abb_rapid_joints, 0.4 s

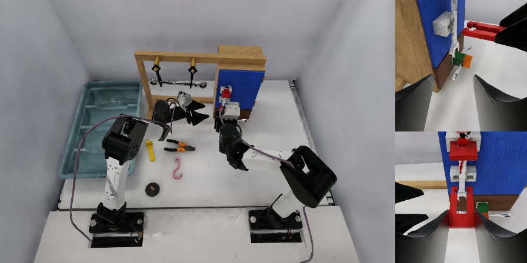R joints 41 89 39 44 44 5, 385 -122 188, 100 -6 -7, -6 -100 0, 34. L joints -26 128 69 66 49 -6, 439 -43 145, 28 -96 9, -96 -28 2, 56. Camera -167 10 942, 53 -2 -85, -2 -100 1
T_ROB_R: MoveAbsJ [41.4,88.8,38.6,44.2,44.4,4.6], vmax, fine, tool0;
T_ROB_R: g_MoveTo 33.8;
T_ROB_L: MoveAbsJ [-25.6,128.1,68.6,66.2,48.6,-6.1], vmax, fine, tool0;
T_ROB_L: g_MoveTo 56.2;

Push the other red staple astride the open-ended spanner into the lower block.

T_ROB_R: MoveAbsJ [39.3,90.5,39.9,44.7,41.8,3.2], vmax, fine, tool0;
T_ROB_R: g_MoveTo 0.0;
T_ROB_L: MoveAbsJ [-25.4,128.6,69.0,66.2,48.8,-5.9], vmax, fine, tool0;
T_ROB_L: g_MoveTo 57.3;
